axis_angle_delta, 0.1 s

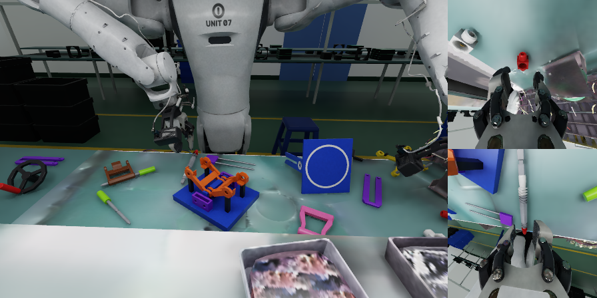R 246 -106 63, 2 26 -96, -11 -96 -26, 34. L 483 550 68, 13 22 -97, -86 50 0, 44. Camera 844 18 394, -87 0 -49, 0 100 0

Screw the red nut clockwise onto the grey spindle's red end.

right position: 0.0 0.0 0.0; rotation: -0.66 -0.26 0.70 0.1; gripper: 3.3
left position: 0.2 0.5 -0.3; rotation: -0.70 -0.34 -0.63 0.1; gripper: 4.4
